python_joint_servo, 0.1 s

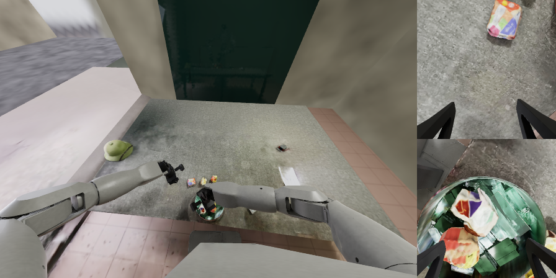R joints -40 -21 96 86 19 -36 52, 327 90 143, -6 14 -99, 84 54 2, 89. L joints 46 55 -91 -81 36 38 24, 483 323 162, 6 -12 -99, -86 -52 1, 66. Torso joints -65. Base. Camera 158 60 1028, 63 1 -77, 1 -100 0
right.servo_j([-0.692, -0.371, 1.672, 1.499, 0.332, -0.627, 0.908])
right.gripper.move(0.089)
left.servo_j([0.799, 0.965, -1.580, -1.422, 0.620, 0.668, 0.422])
left.gripper.move(0.066)
torso.move(-0.065)
base.move(0.000, 0.000, 0.000)

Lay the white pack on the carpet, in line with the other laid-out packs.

right.servo_j([-0.689, -0.357, 1.689, 1.494, 0.345, -0.616, 0.924])
right.gripper.move(0.090)
left.gripper.move(0.067)
